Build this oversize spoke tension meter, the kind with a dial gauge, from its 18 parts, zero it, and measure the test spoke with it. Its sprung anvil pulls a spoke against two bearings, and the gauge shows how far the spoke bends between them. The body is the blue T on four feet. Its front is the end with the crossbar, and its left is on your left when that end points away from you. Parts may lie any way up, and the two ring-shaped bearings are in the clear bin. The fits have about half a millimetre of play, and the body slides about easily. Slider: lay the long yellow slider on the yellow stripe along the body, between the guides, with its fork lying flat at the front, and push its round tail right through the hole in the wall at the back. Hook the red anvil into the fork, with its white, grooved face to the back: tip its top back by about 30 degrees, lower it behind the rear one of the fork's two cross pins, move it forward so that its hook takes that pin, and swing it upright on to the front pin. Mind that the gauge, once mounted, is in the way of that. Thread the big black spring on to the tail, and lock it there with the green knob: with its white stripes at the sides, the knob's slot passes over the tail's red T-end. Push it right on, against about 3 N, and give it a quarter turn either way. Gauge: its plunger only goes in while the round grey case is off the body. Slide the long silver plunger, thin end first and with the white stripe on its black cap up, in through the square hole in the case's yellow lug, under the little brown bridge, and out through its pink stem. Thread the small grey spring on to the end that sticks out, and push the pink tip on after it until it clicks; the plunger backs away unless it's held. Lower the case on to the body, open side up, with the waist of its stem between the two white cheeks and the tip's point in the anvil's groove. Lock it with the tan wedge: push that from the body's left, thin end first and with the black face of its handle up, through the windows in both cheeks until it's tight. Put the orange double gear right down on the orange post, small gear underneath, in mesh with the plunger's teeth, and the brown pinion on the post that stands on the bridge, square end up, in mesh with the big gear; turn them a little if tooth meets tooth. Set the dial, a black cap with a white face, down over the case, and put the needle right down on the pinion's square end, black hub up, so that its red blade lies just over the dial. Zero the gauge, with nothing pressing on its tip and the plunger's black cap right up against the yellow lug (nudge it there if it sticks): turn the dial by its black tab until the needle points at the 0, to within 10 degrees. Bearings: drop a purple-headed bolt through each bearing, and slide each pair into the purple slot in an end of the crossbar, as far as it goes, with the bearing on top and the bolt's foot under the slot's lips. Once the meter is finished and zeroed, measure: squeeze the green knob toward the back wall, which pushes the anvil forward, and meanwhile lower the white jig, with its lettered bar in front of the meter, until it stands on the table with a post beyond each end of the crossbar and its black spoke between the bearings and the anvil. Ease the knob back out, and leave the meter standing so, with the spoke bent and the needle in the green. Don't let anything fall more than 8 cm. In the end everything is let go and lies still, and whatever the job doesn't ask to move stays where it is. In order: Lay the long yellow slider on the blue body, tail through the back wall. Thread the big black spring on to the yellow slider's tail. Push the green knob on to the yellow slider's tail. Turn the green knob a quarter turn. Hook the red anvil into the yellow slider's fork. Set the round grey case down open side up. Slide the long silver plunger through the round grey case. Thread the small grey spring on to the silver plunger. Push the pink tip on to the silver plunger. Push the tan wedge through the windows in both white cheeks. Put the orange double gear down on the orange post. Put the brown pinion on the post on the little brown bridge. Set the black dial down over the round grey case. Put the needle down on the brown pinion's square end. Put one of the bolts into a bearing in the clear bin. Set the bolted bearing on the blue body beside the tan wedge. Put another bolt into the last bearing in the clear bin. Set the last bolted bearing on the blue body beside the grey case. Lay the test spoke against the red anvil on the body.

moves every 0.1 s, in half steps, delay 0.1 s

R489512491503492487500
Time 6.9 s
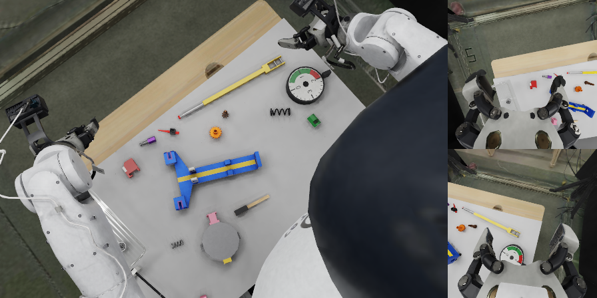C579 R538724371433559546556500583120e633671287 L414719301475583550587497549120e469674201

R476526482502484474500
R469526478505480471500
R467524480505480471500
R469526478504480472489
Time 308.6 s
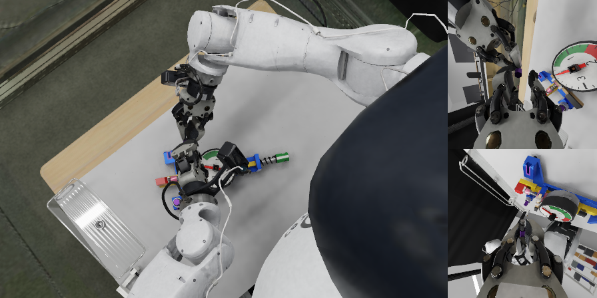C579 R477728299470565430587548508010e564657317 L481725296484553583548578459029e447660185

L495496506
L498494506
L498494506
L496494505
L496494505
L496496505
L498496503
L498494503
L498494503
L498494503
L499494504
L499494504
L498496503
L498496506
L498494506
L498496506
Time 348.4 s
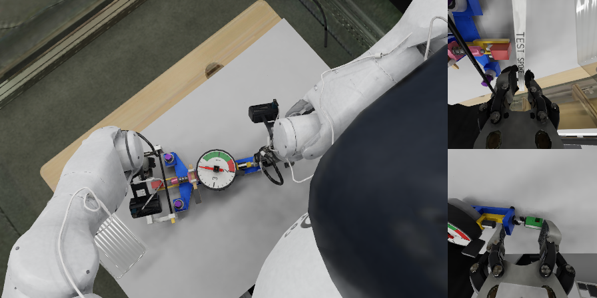C579 R528759292483599496596517523072e590647331 L448754285501600499403501476013e446630235

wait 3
L500504500
L502508501500500503490
L503516500
L504520498
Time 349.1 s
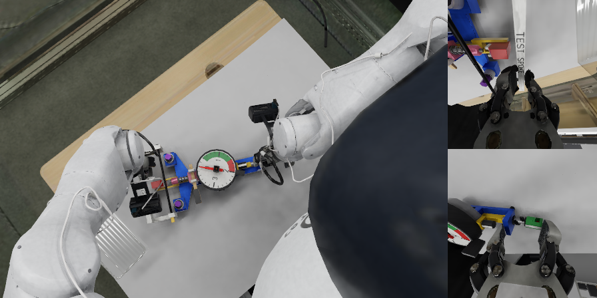C579 R528759292483599496596517523072e590647331 L448755286500600500403499476013e447631235

L501524498
L501526498
L502524497500500497490
L502520497
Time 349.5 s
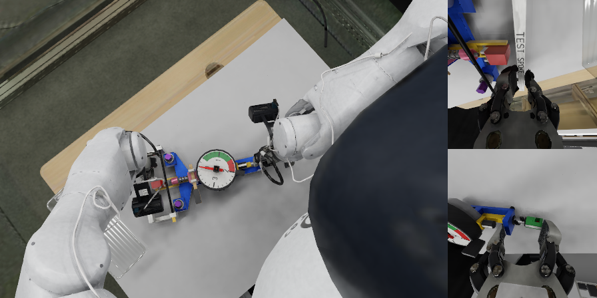C579 R528759292483599496596517523072e590647331 L448759286500600500403500477013e449634236

L501518498
L502518497
L504518495
L502518497
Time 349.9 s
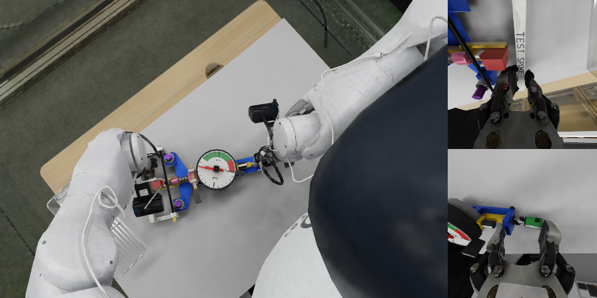C579 R528759292483599496596517523072e590647331 L448762286501600500403500477013e451637236

L502512497
L501506496
L501504496
L501504496
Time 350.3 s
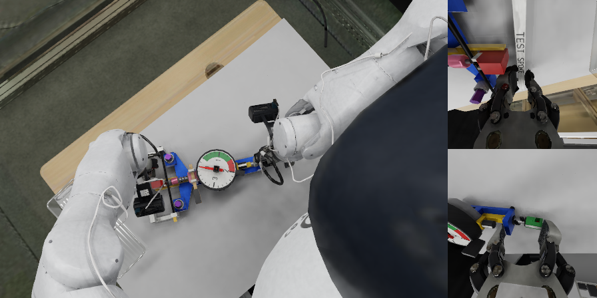C579 R528759292483599496596517523072e590647331 L448763286501600500403500477013e452638236

L501504496
L501504496
L501504496
L502504497
L502504497
L501504496
L501504496
L502504497
L502504497
L501504496
L501502498
L500500500
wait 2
L503500500500502500514
L501500498500502500508
L503500500500500500505
hold
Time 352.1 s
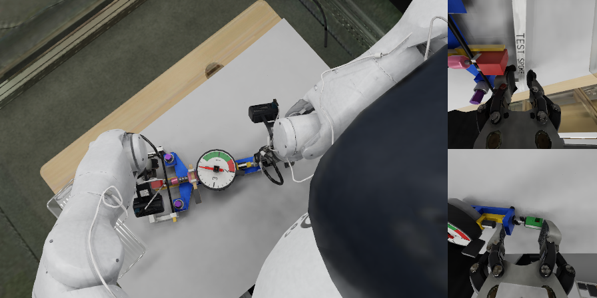C579 R528759292483599496596517523072e590647331 L448763286500600499403500477021e451637236

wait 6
R499502502500500500507 L499472502
L499450502
R500502503 L496452505
R500502503500500500514 L499462502
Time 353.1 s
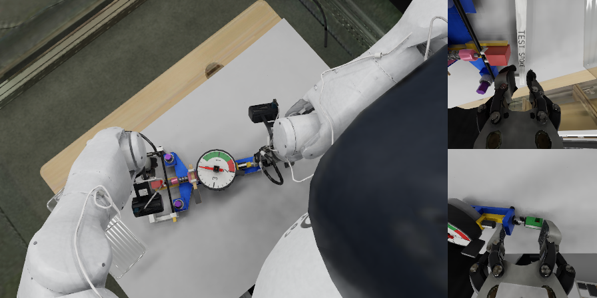C579 R528759292483599495596517523072e590647331 L448756286500600500403500477020e448632236

R500502503500500500510 L500468497
R499500502500502500505 L498470499
R497498500 L500476500
R496498502e490492503 L500480500
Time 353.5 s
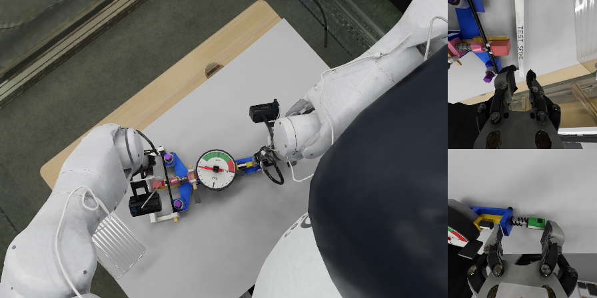C579 R529760293484599495596517523083e589647331 L448751286500600500403500477020e446627235

R496498502e489490504 L498484499
R495496504 L498488499
R498496503502500501505 L500494497
R498498503502500501505
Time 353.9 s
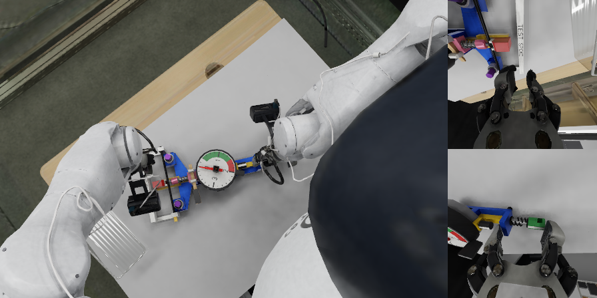C579 R529760293484599495596516523084e588646332 L448748286500600500403500477020e445625235

R499498502
hold
R500498503
R500498503
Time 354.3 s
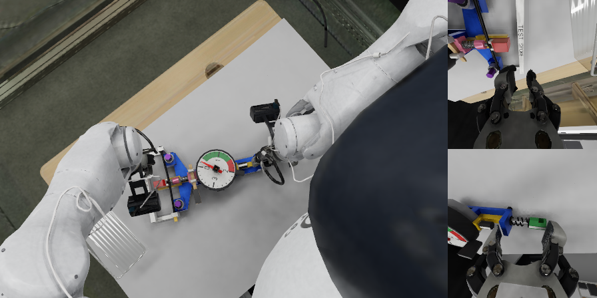C579 R529760293484599496596517523088e588646332 L448748286500600500403500477020e445625234

R502500504
hold
R502500504500500500506
R502500504500500500506
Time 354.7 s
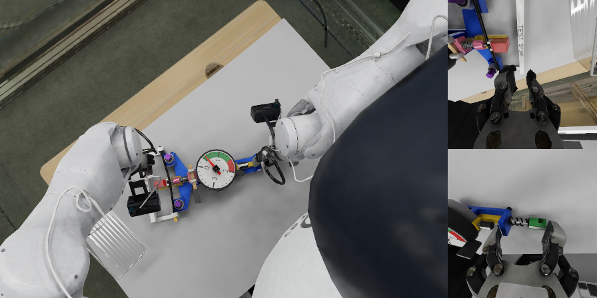C579 R530760293484599496596517523089e589646332 L448748286500600500403500477020e445625234

R502502504500500500510
R502504504502500501507
R501502506
hold
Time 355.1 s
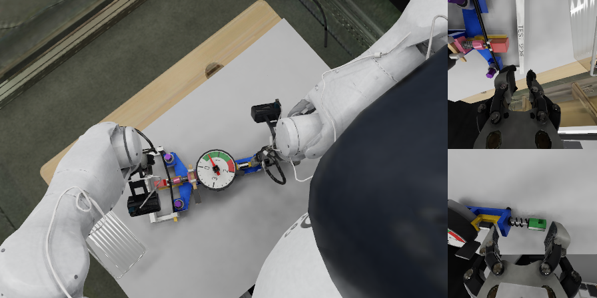C579 R530760293483599496596517523099e589645332 L448748286500600500403500477020e445625234

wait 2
R502456501
R502410501
R490386503
R490386503
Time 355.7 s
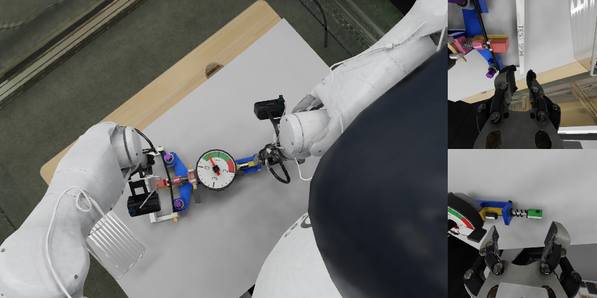C579 R531750293485599496596516523099e593641334 L448748286500600500403500477020e445625234

R492432501
R493476502
hold
hold
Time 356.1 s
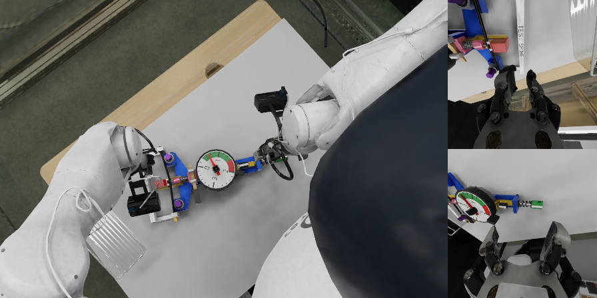C579 R530738293483599496596517523099e596636336 L448748286500600500403500477020e445625234

hold
hold
hold
hold
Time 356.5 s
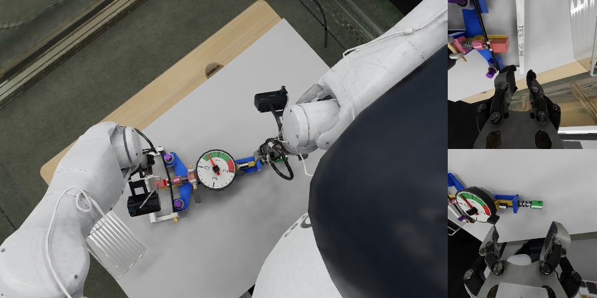C579 R530738293483599496596517523099e596635336 L448748286500600500403500477020e445625234

hold
hold
hold
hold
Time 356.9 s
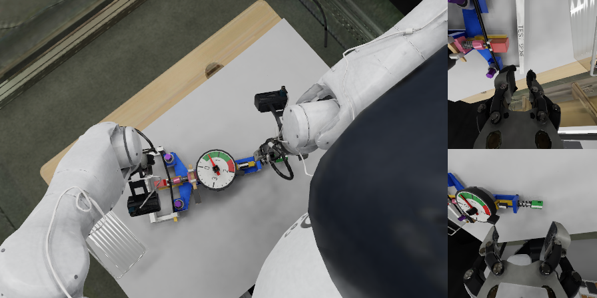C579 R530738293483599496596517523099e596635336 L448748286500600500403500477020e445625234

hold
hold
hold
hold
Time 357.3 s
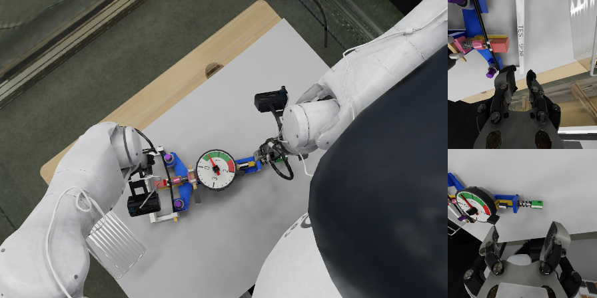C579 R530738293483599496596517523099e596635336 L448748286500600500403500477020e445625234

done
